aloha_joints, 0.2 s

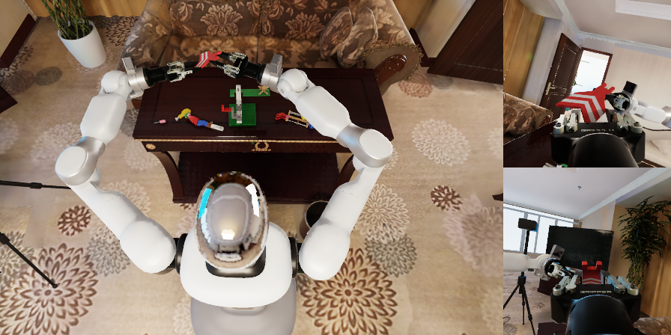R joints 33 59 -62 70 91 7 -32, 664 121 375, 29 95 9, 94 -30 15, 34. L joints -30 -39 60 -54 -101 17 69, 662 182 340, 28 -96 7, -92 -24 30, 48. Camera -162 -37 1054, 49 1 -87, 3 -100 1
[-0.525, -0.685, 1.055, -0.945, -1.759, 0.299, 1.201, 0.47, 0.578, 1.032, -1.088, 1.222, 1.580, 0.114, -0.555, 0.33]

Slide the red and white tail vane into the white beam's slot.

[-0.525, -0.685, 1.055, -0.945, -1.759, 0.299, 1.201, 0.63, 0.578, 1.032, -1.088, 1.223, 1.579, 0.114, -0.555, 0.00]
